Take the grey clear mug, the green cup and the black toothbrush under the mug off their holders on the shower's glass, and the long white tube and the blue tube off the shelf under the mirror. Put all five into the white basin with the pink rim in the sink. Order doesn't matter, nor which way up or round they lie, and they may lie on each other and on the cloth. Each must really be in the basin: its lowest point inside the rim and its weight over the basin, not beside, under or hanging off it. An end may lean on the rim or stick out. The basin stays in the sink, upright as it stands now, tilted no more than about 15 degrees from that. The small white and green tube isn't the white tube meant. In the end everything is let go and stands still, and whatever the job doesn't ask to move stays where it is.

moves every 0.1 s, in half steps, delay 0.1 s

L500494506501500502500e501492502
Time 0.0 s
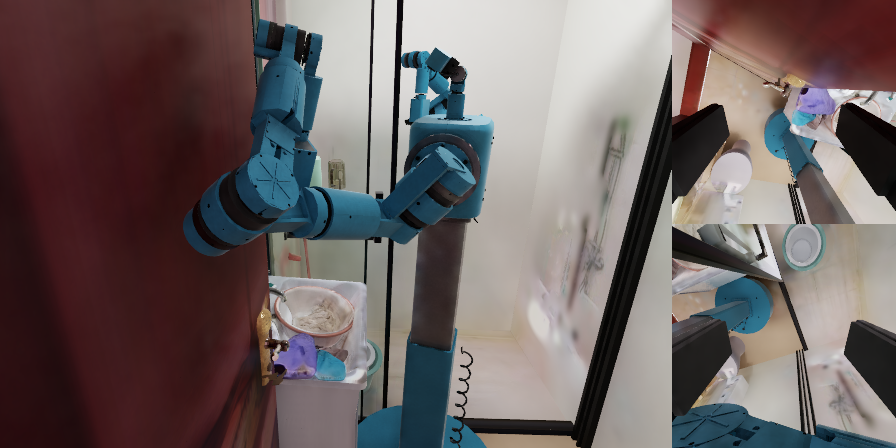C520 R579561655498600496541504591072e621525706 L469564436477597509473485595072e473531370

L502478521504500505500e505470507
L507458538506502510500e511442511
L512442549506502515500e521420515
L518436553507502517500e532408515
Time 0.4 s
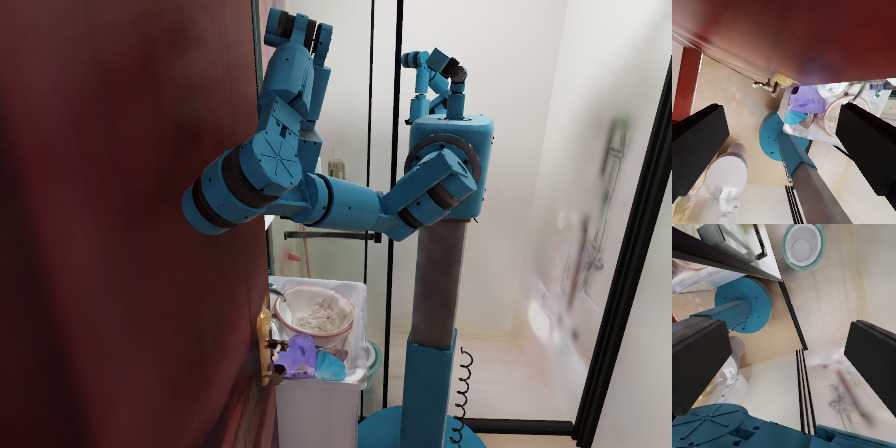C520 R579561655498600496541504591072e621525706 L471558443472595513477480595072e475523371

L522438549509500518500e545412510
L522442538509498516500e552420505
L521454530507496512500e549436504
L511472517504496509500e531462502
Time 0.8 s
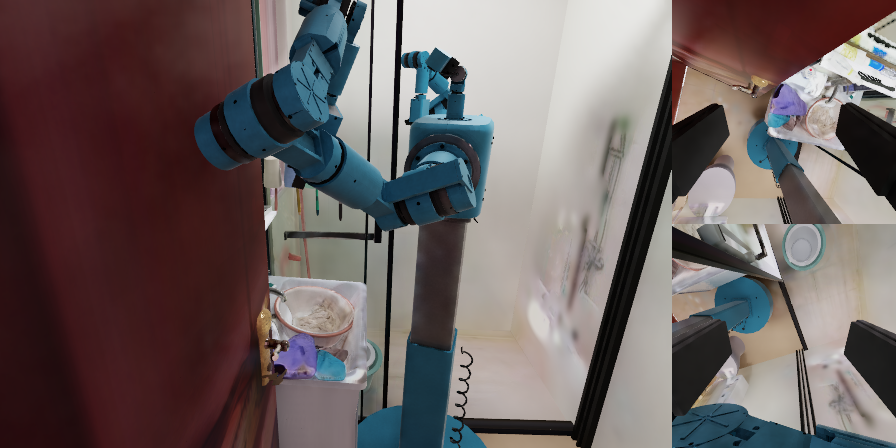C520 R579561655498600496541504591072e621525706 L476546454462590519481472594072e483506373

L502486504e513486501
L497496499
hold
hold
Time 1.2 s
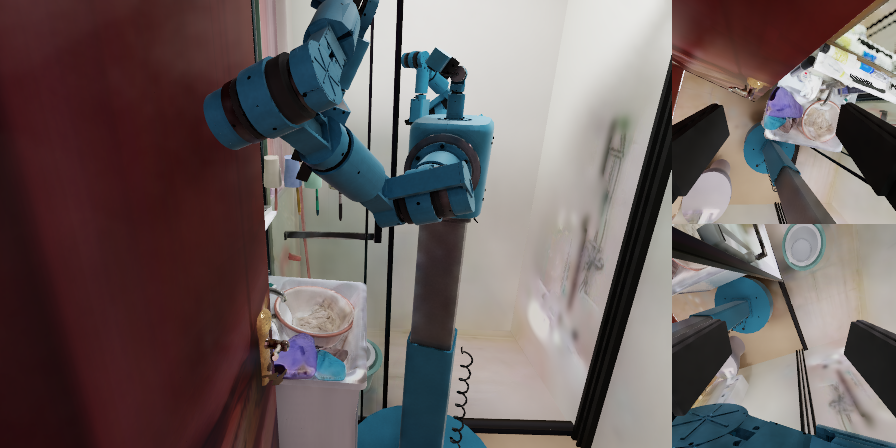C520 R579561655498600496541504591072e621525706 L478543455459589519481471594072e486500375

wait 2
L498498501499498498500e499496503
L495494509496494500500e499480518
L491486519492488501500e499456539
L488482529488484503500e500438563
L486480538485482506500e504426583
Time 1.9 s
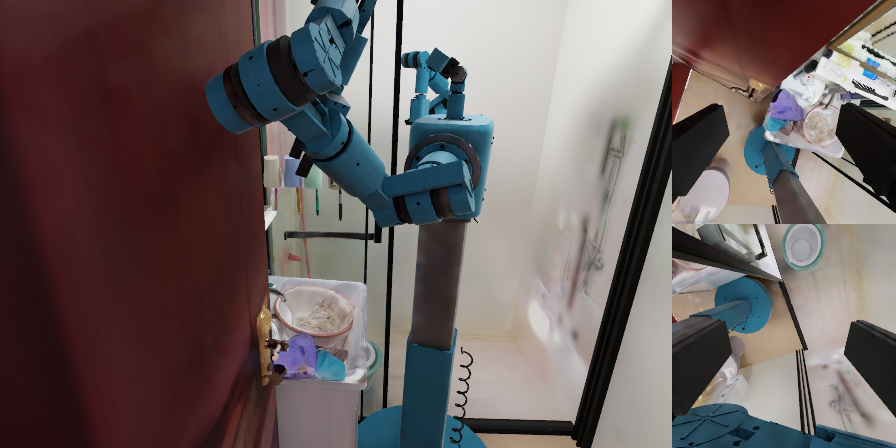C520 R579561655498600496541504591072e621525706 L476541459457590511473475593072e487492384

L484478550480478508500e509416606
L483480559479474513500e513414627
L484482567479472517500e521420641
L487486574478472520500e529430655
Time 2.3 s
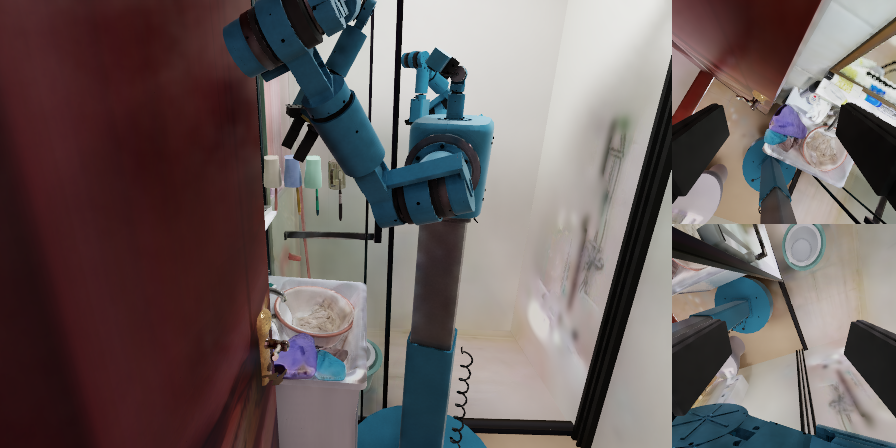C520 R579561655498600496541504591072e621525706 L472536471449585489457485589072e490476408

L489494578479474524500e538444664
L491500582481474527500e544458668
L494504580482476529500e549476666
L498510579483480533500e554492662
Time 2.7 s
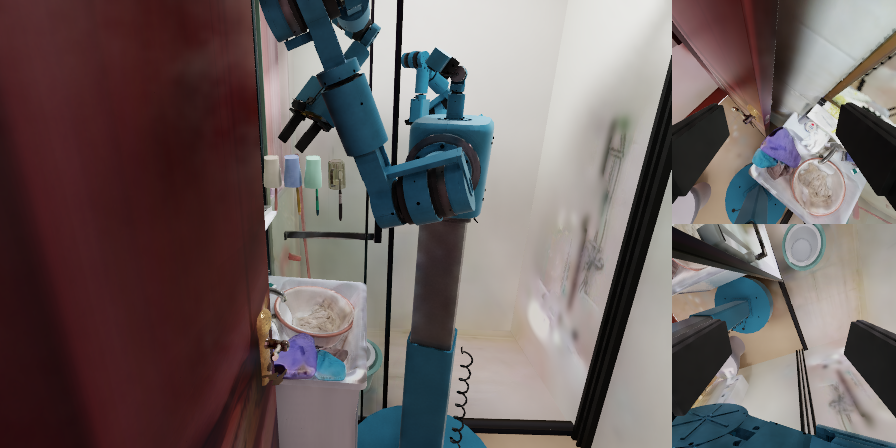C520 R579561655498600496541504591072e621525706 L470536486439573470444487581072e497466438

L503514575486484534500e556506650
L504518568489486531500e553516634
L504518557492490527500e548522610
L505516548492494523500e541524589
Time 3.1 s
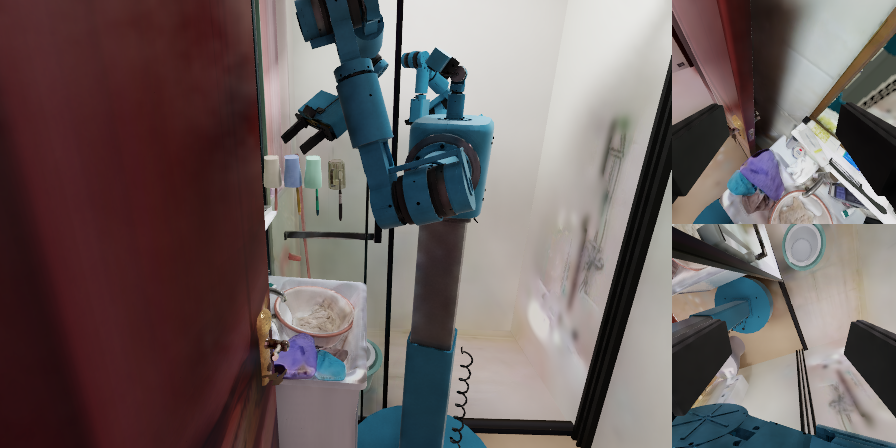C520 R579561655498600496541504591072e621525706 L471539501428554456438479575072e508467468

L503512533494494518500e531522565
L503508518496498510500e518514538
L501504508e508506514
hold
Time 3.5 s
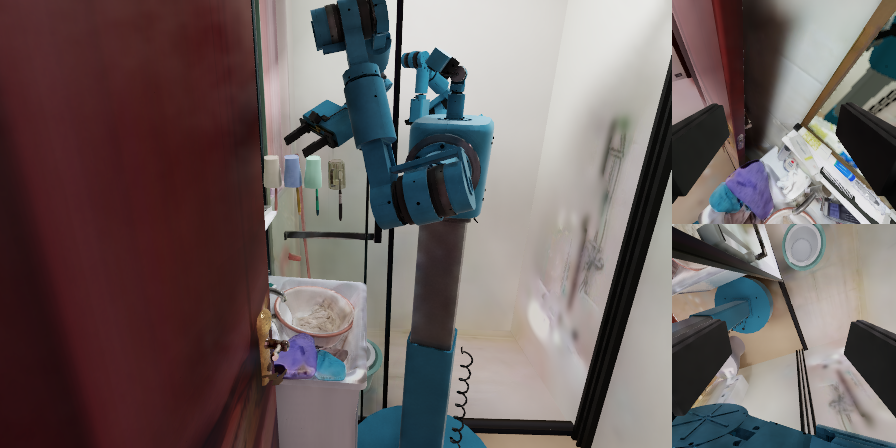C520 R579561655498600496541504591072e621525706 L471541507424544452438475575072e514471480

hold
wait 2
L496504506502498499500e494504502
L486516523507498495500e474514511
L473534544513498490500e447530520
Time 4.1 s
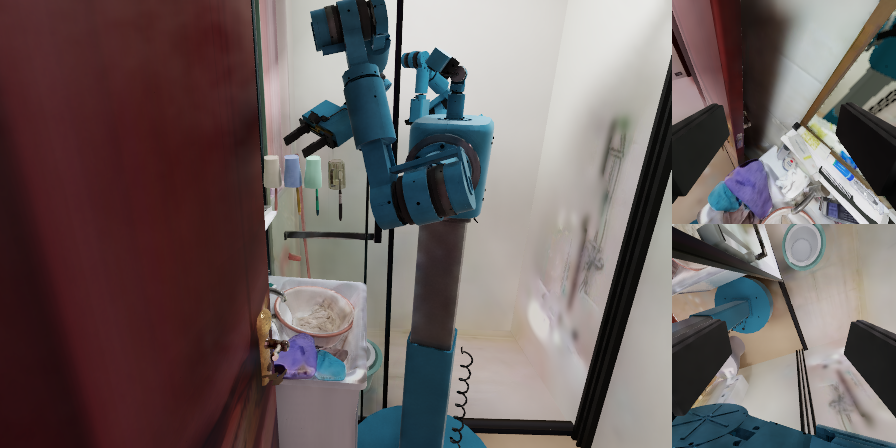C520 R579561655498600496541504591072e621525706 L470542508425546452437475574072e512473481

L462552559518494486500e427548528
L453570569521490483500e413566536
L445586572523486482500e403584538
L441602568522482480500e401600539
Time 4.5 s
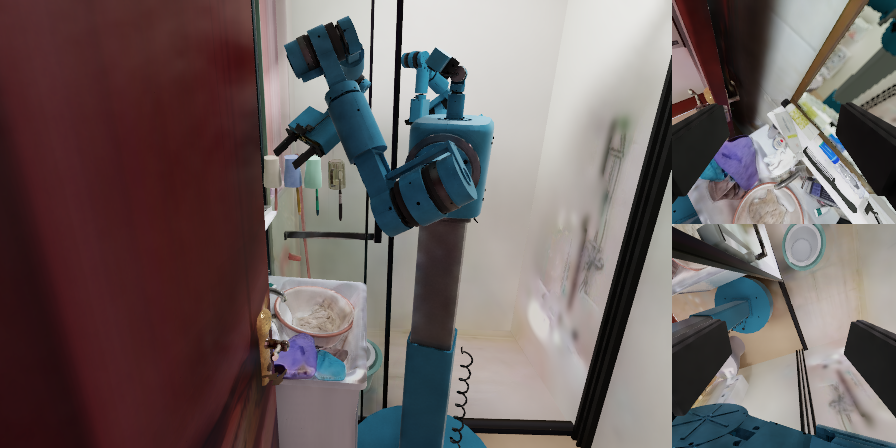C520 R579561655498600496541504591072e621525706 L461553522433559456431471566072e497484487

L439614558521478478500e409612536
L439624547519474479500e415624531
L445628529514472481500e429626527
L452632515510470483500e443626524
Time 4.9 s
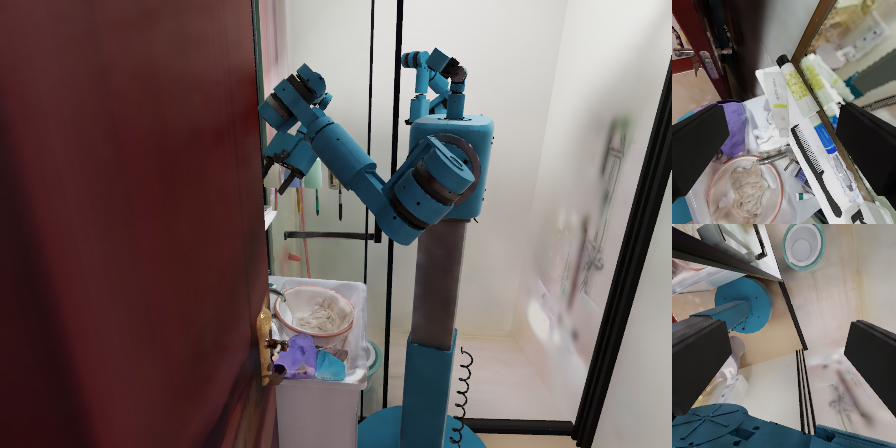C520 R579561655498600496541504591072e621525706 L448577534450575456417473548072e478507494

L462624503507470486500e457616518
L474608495504474490500e470598510
L484580492501482493500e481572506
L492548492500490494500e490542502
